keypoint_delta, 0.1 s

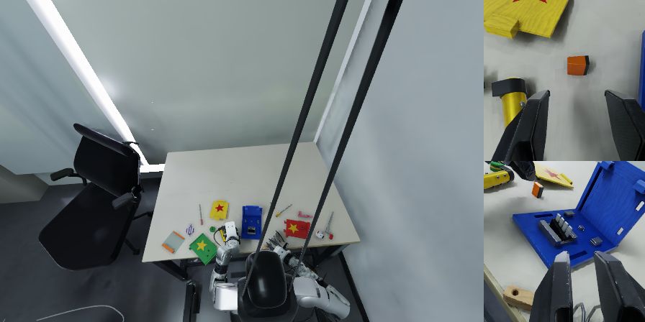R 120 1011 318, -67 19 72, 63 -37 68, 14. L -77 1039 401, -14 62 77, 98 0 18, 37. Camera 1094, -1 76 65, 100 2 0

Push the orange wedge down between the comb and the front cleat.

R500500500503498503497502497 L500513513491500500502499500
